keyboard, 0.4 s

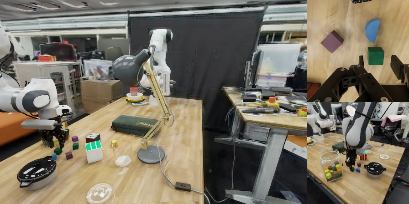R -476 448 653, 0 100 0, -100 0 7, 48. Camera 493, 0 30 95, 100 -2 0

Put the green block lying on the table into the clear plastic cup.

> a1 r1 x1
